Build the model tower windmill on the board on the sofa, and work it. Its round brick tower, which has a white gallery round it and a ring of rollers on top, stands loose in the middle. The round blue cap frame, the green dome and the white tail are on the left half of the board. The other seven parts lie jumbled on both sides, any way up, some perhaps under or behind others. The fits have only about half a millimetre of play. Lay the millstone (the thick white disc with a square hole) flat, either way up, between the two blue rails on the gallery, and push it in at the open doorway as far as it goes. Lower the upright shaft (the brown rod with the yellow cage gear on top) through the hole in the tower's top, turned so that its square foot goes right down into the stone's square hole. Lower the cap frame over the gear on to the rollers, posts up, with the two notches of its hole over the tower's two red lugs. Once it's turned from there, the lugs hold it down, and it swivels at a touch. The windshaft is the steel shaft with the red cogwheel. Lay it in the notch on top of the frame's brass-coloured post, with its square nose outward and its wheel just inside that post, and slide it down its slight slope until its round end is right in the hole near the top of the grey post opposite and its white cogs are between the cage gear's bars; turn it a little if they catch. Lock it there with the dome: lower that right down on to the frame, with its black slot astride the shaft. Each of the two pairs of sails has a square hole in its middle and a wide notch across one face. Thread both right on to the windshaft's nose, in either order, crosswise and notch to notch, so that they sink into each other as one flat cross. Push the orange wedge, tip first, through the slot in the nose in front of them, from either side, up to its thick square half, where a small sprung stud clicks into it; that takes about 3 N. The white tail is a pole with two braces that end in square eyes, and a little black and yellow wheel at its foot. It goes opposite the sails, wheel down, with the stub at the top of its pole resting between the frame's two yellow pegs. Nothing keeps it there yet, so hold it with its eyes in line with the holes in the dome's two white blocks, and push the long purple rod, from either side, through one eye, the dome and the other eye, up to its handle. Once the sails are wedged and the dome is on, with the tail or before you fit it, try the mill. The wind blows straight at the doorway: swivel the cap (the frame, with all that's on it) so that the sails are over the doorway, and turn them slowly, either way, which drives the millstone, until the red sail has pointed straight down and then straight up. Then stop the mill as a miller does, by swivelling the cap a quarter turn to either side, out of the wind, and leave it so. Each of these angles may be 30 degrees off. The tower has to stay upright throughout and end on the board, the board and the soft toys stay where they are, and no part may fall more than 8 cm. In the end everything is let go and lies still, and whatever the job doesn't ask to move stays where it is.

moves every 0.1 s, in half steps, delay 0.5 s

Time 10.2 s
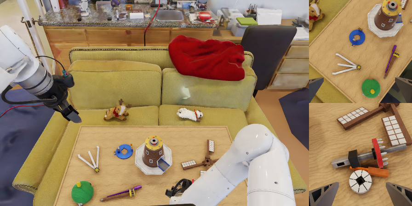C543 R536729349523577560594499465061e572616330 L430632377527594522563500423087e403572282

R511532512499490498492
R511526508499492498500e533528489
R506514506e532526487
R507514501
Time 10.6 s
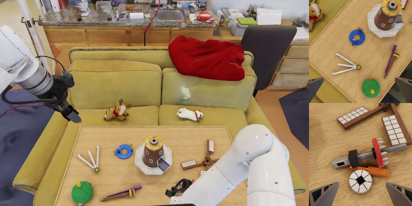C543 R536729350522577560594500465058e573617330 L430632377527594522563500423087e403572282

R501514506
R502514508
R502514508e519524489
R501514506e523526487
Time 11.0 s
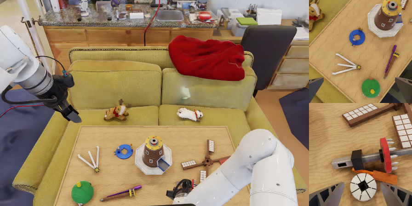C543 R537734352518577562596499473048e577621329 L430632377527594522563500423087e403572282

R502512503
R501506502500500500460
R499502503500500500460
R500500500500500500466
